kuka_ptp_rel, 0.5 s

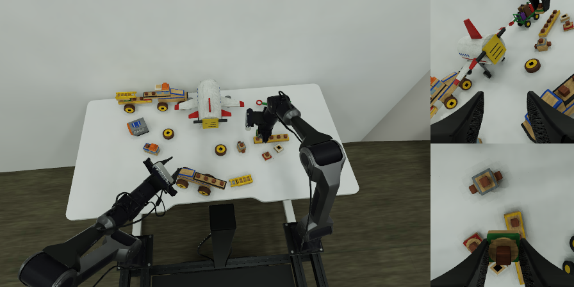R joints 12 112 -86 4 61 -70, 400 -202 118, 11 10 -99, 98 -19 9, 31. L joints -29 57 -12 18 -23 20, 245 144 192, 75 -57 -35, -66 -56 -50, 45. Camera -145 19 1007, 50 -3 -87, -7 -100 -1

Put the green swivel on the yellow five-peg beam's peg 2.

R: PTP_REL {A1 -5.72, A2 7.02, A3 -6.62, A4 -1.40, A5 2.71, A6 -12.50}
R: GRIP(0.0)
L: GRIP(46.0)
